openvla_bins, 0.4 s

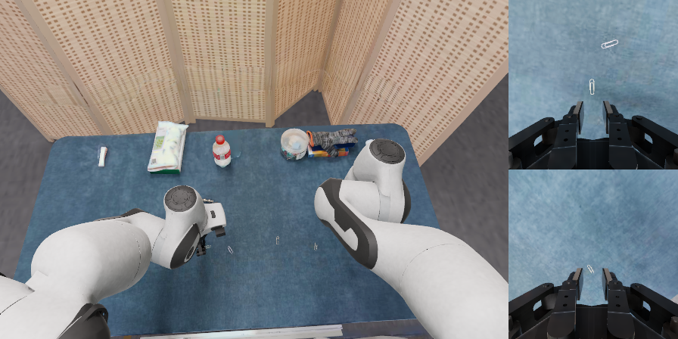R 255 120 944, -2 48 88, 75 59 -30, 24. L -164 218 1015, -1 47 88, 28 85 -45, 24. Camera 1084, 1 -49 -87

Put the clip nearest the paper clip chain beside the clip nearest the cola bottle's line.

129 128 132 128 123 117 72 132 135 141 128 128 128 72
